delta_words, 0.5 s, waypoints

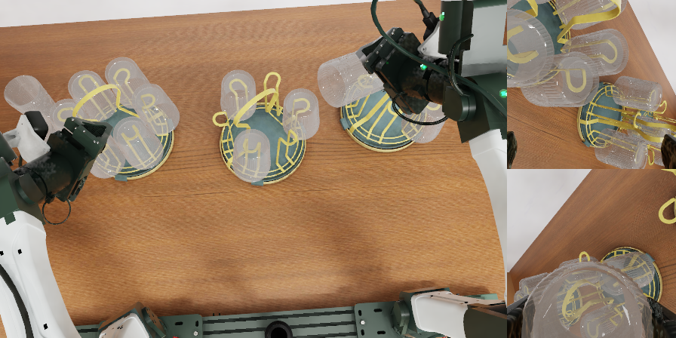R 178 567 370, -38 70 61, 67 66 -34, 68. L -278 653 274, 31 67 68, 56 -70 44, 93. Camera 903, -2 94 34, 100 2 0

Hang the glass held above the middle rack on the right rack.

R right 30 away 5 tipnear 3 cw 5 tipright 15 close 41 L left 70 down 30 near 10 tipnear 7 ccw 5 tipleft 16 open 1
